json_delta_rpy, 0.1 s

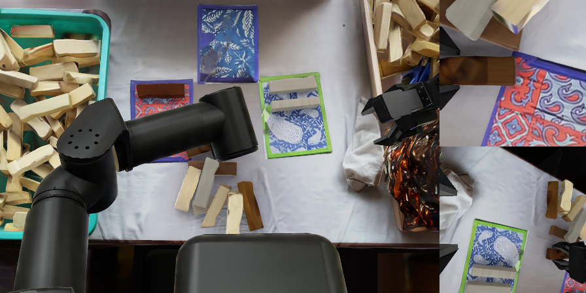R 374 -276 194, -15 41 -90, 94 34 -1, 55. L 374 34 19, 0 1 -100, 95 30 0, 33. Camera 146 33 1171, 19 0 -98, 0 -100 0

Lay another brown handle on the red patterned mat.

{"left": {"grip": 0.00}}
